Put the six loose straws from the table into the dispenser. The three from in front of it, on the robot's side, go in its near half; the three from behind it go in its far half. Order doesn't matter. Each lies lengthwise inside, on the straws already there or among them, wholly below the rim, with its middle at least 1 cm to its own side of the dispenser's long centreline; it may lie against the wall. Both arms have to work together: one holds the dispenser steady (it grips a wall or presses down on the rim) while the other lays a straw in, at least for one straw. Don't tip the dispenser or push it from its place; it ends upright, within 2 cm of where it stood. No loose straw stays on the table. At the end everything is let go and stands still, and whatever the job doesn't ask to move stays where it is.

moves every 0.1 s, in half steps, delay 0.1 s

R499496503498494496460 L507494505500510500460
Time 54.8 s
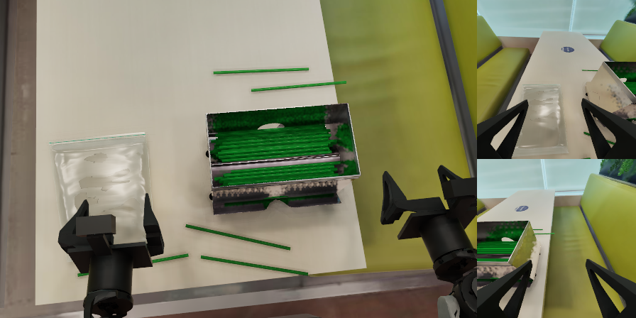C573 R575671299488539591599503512089e593657142 L461671285490539591599498511089e483657127

R503490505496486493460 L507488505498518501460
R505482513494474485460 L510480510497528504460
R509474520494468480467 L512474514497534506460
R511466526493464479483 L511472517498536508460
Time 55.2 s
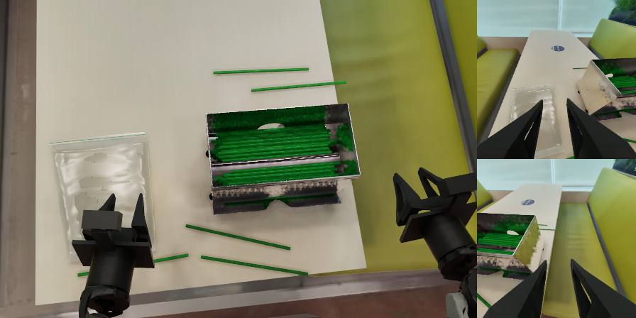C573 R574672298478544587597499525033e601657145 L466670287505541591600497496032e475657129

R511464528493464479495 L511472517499534507476
R505468527493462479500 L514474517498536505500
R503468528493462479500e629478592 L516478517498536505500
R502470529492460477500e630468603 L515480519498536505500
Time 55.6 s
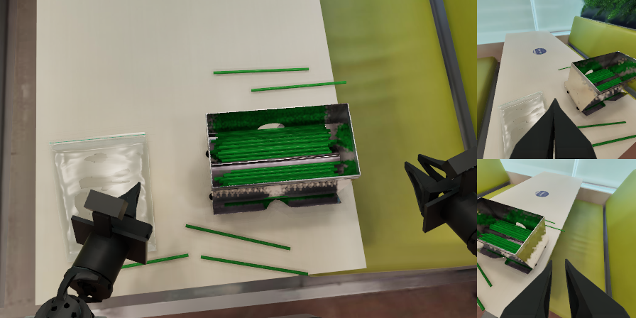C573 R574667302464552577588491547021e621657157 L471664290528542587595499469000e457657134

R495470530491458475500e629460614 L517482518498536505500
R493472533491456475500e627450627 L521484518498536505500
R494470540490454473500e622440639 L519484519498536505500
R490470544490452473500e614432652 L519486519498536505500
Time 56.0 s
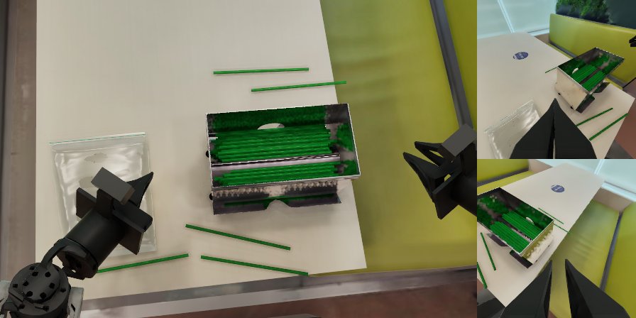C573 R572663305453560565573486566021e639652173 L476662293549544575584500445000e440656144

R485468549489452472500e603424663 L520486521498534505500
R475470559491452471500e583424676 L520488521498534505500
R462472565491452471500e561422685 L521488523500536504500
R450476572489452472500e536428694 L519490522501532506500
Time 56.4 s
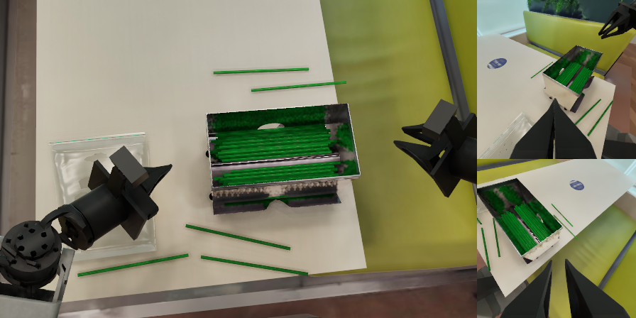C573 R567661309446568549554484582021e651644193 L483661295567546559566500425000e428653157

R439480580488450470500e514430704 L515490524501528506500
R442480579489454472500e503434691 L511492517500522504500
R433480586488450470500e486432703 L512496518499522503500
R427480596489446467500e469428714 L518498517499526503500
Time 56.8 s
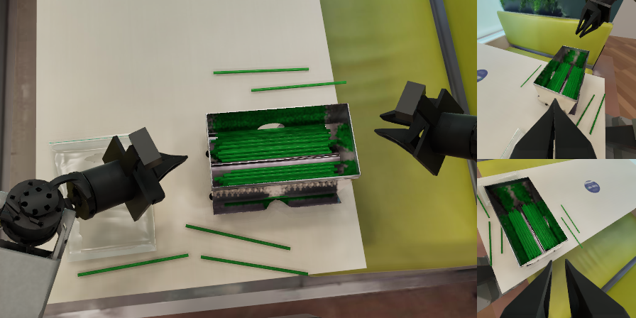C573 R560661314443574537539484591021e653640209 L488660298576548544549501413000e421650170

R430480594490450469500e461430702 L515498515499522503500
R421480599488446465500e445426711 L512492518502520504500
R416478602488444465500e430424712 L514496517500522504500
R416476602488444465500e420426706 L516498517499520503500
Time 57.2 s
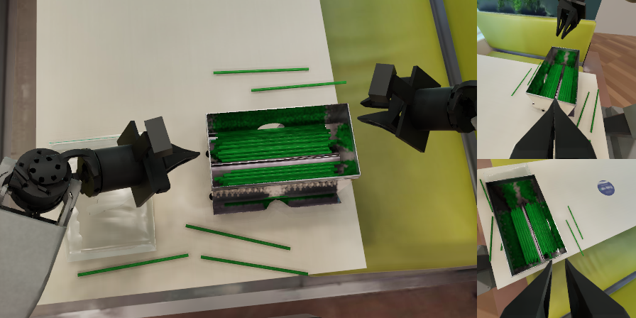C573 R553661319444579526526486596021e651637224 L493661300582549529533500406000e419649180

R427474592490452469500e426432680 L503494514501510502500
R429474588491454471500e424434668 L503494510501508502500
R437474581494458472500e426436653 L506498508501510502500
R446474577496464475500e430442635 L508502507499510503500
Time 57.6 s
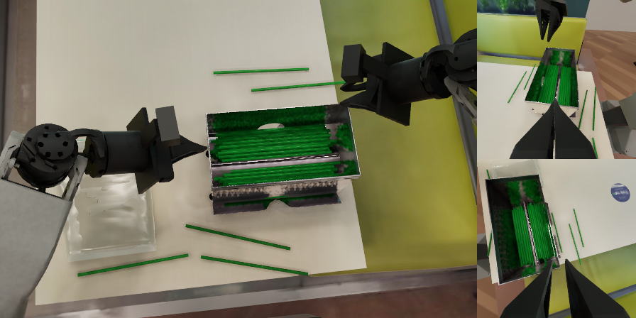C573 R546661325447584515510489599021e645633238 L495661302584550520523500403000e418647187

R453474568498468479500e436448614 L506496508501508502500
R460474557498476483500e444456591 L504494507500506500500
R471476547500482487500e455466569 L505498504500504500500
R479478536501488493500e468476547 L506500503500504500500
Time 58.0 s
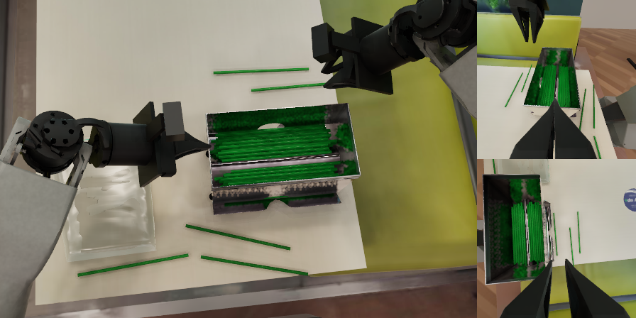C573 R540660333454589504494492599021e637627252 L496662303585551515517499402000e419647192

R486482525503494496500 L506498503500506500500
R492492515501496497500 L505498504500506500500
R499502507 L502496504
R504500507
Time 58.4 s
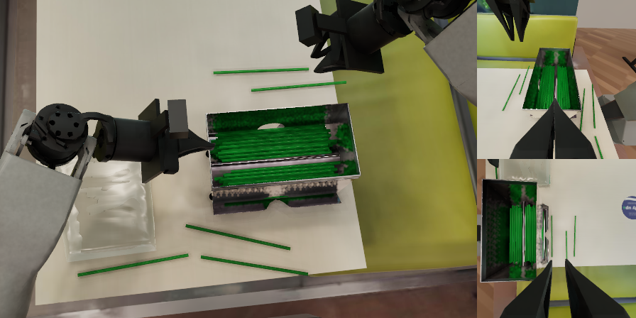C573 R536658337456590502488492599021e632624258 L497662303586550511513499401000e419647194

R502498504
R504496503
R504498503
R504498503
R504498503
R504498503
R504498503
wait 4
R493516517501500497500 L503508505
R485532535502500495500 L506516508
R476544549503502494500 L511524508
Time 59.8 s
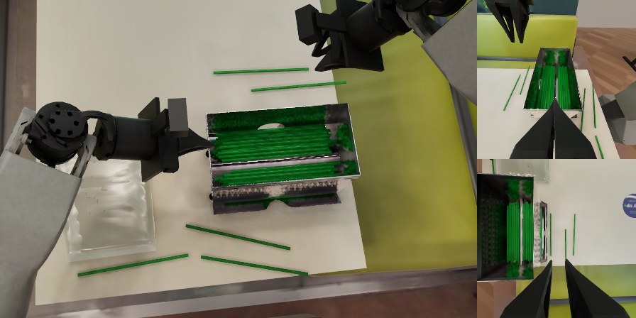C573 R537660339458591502488492599021e631624259 L497662304585551511513499401000e419647194

R469546548503502494500 L514526509
R469548548503502494500 L512524510
R477532537 L507516510
R479534534503502496500 L506512506
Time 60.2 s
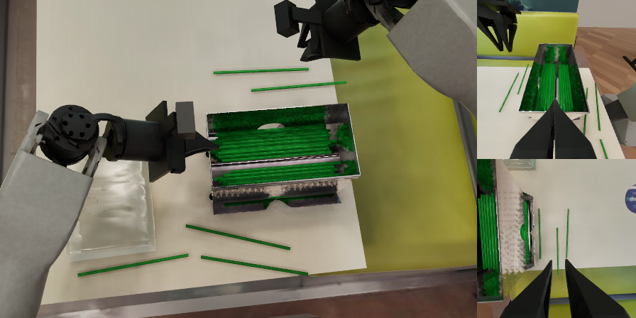C573 R533670348463593505489491599021e621625264 L499668305586551511513499401000e422648195

R480546538505502493500 L502510504
R480556547504504491500 L501512502
R477542528 L501510502
R478544519503500496500 L503514501
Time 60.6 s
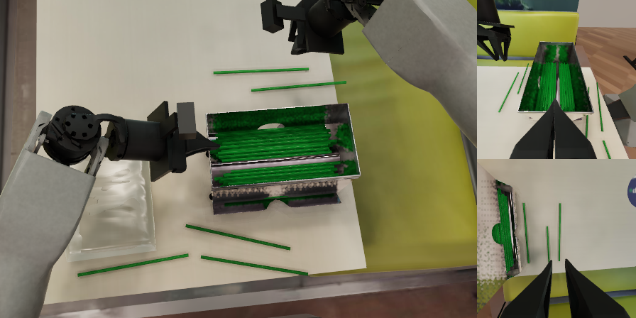C573 R530679356467594508490489599021e612626267 L499669305586550511513500401000e422649195

R484556520 L503518501
R491568521503502496500 L503522501
R493554513 L501520502
R491548500499502498500 L501518502
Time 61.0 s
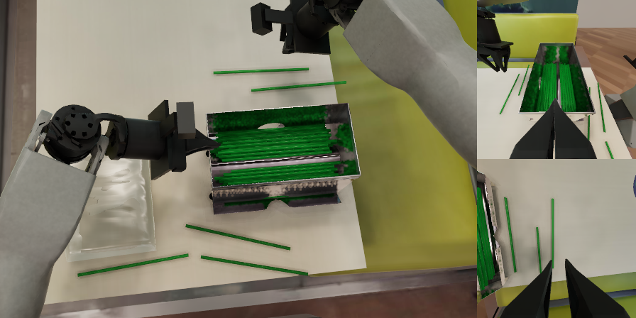C573 R528689361470595511491486599021e605627268 L499669306586549511512501401000e423649196

R492544498501500497500 L500518500
R494542497 L500518500
R497538495 L500518500
R498532496 L500518500
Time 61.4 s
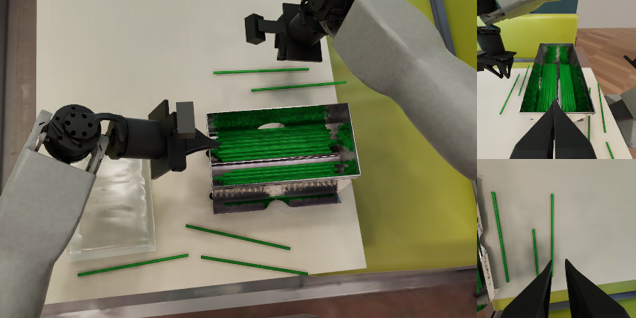C573 R527696361471595511490485598021e601628267 L500669306587549511512501401000e423649196

R498524496499502498500 L500518500
R496520497 L500518500
R496520497 L500518500
R496520497 L500518500
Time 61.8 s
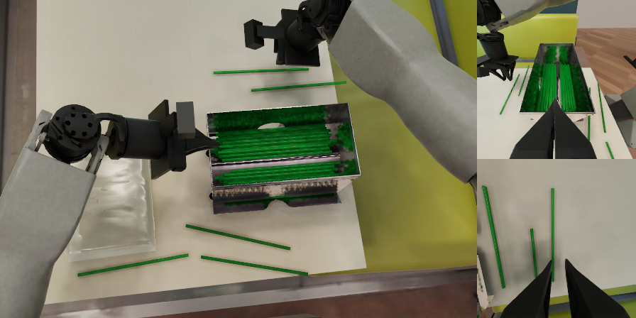C573 R527700362472595512491485598021e599629267 L500669306587549511512501401000e423649196

R497522495 L500518500
R497518495 L500518500
R497512495 L500518500
R498506496 L500518500
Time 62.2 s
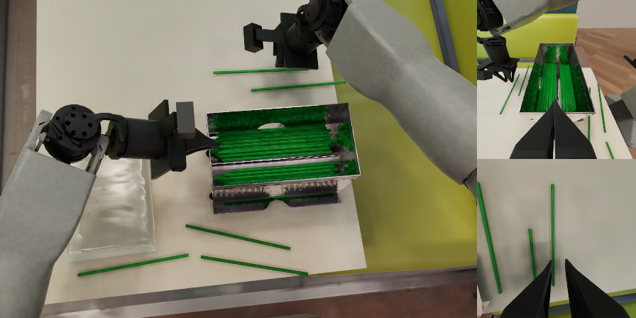C573 R527703361472595511491486599021e598630267 L500669306587549511512501401000e423649196

R499504498 L500518500
R499504498 L500518500
R499504498 L500518500
R498504496 L500518500
R498504496 L500518500
R499502498 L500518500
R499504498 L500518500
L500518500
L500518500
L500518500
L500518500
L500518500
L500518500
L500518500
L500518500
L500518500
R501504497 L500518500
R500510496 L500518500
R500514496 L500518500
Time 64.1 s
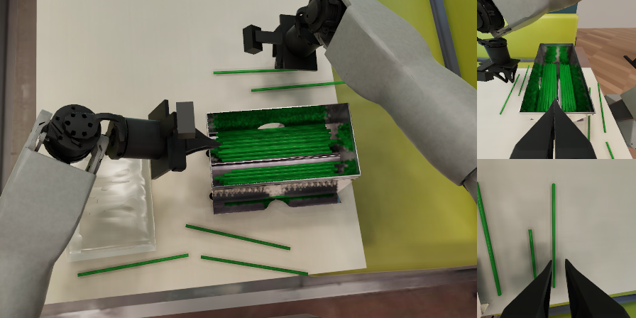C573 R527704361472595511491485599021e598630267 L500669306587549511512501401000e423649196

R500516496 L500518500
R499514498 L500518500
R499514498 L500518500
R499514498 L500518500
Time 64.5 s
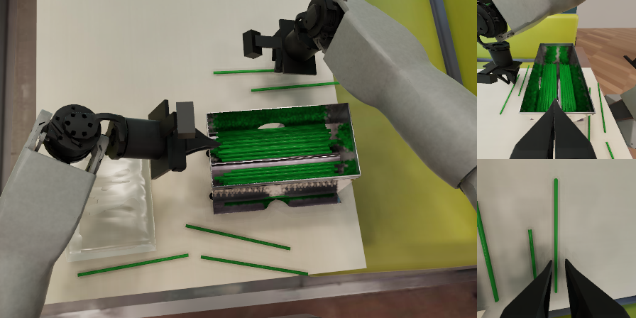C573 R527706361472595511491486599021e597631266 L500669306587549511512501401000e423649196

R500514500 L500518500
R500514500 L500518500
R500514500 L500518500
R499514498 L500518500
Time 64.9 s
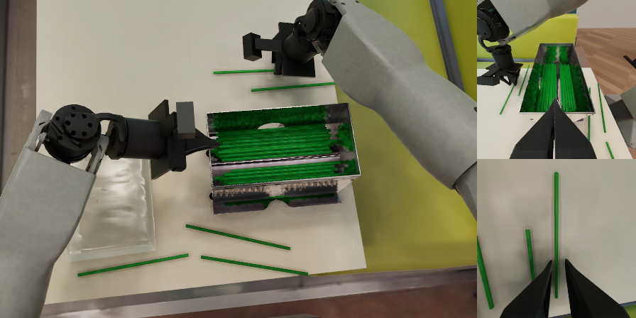C573 R527709361472595511491486599021e596631266 L500669306587549511512501401000e423649196

R500500500 L500518500
L500518500
L500518500
R503504501 L500518500
R503504501500500500478 L500518500
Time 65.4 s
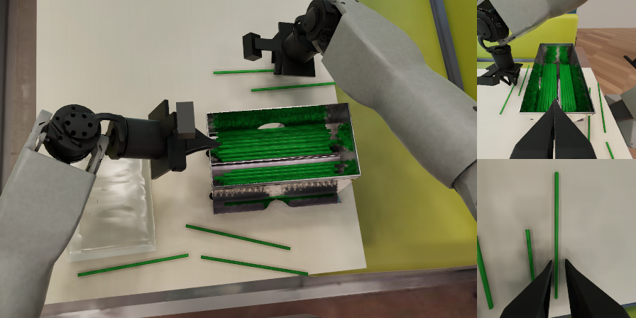C573 R527709361472595511491486599021e595631266 L500669306587549511512501401000e423649196

R502502499500500500478 L500518500
R501500497500500500492 L500518500
L500518500
R504502498 L500518500
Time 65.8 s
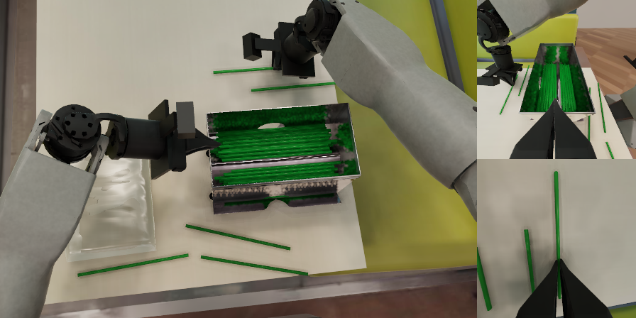C573 R527709361472595512491485598004e595631266 L500669306587549511512501401000e423649196

L500518500
R501488497 L500518500
R501474497 L500518500
R501446493 L500518500
R510426488 L500518500
R512450493 L500518500
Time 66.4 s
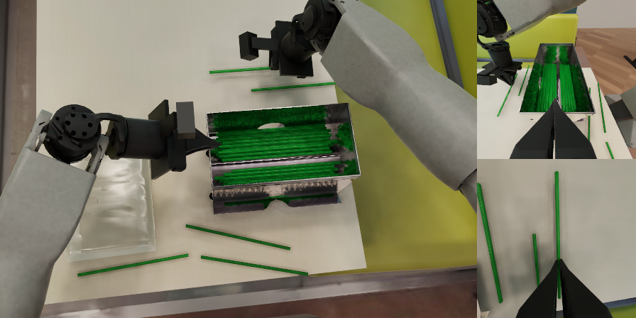C573 R525704359471595511490486598004e598631266 L500669306587549511512501401000e423649196

R513480502 L500518500
R509496504 L500518500
R503496501 L500518500
R501496502 L500518500
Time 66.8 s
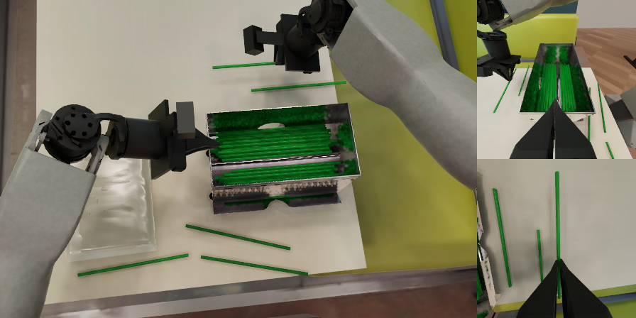C573 R527699358471595512490485598004e603630266 L500669306587549511512501401000e423649196

L500518500
L500518500
R501496502 L500518500
R501496502 L500518500
L500518500
L500518500
R502470499505498502496 L500520500
R503440496512498501496 L502522499
R503426485513496502496 L500522500
R513430477512498501496 L500522500
R515434469512498501496 L500524500
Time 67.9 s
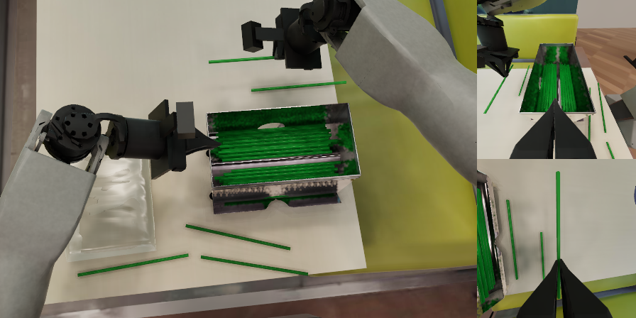C573 R525688356470594517489478597004e609629265 L500669306587549511512501401000e423649196

R513460473506498499496 L500524500
R511470462 L499524498
R511464453502500499496 L499524498
R505454438503498501496 L499524498
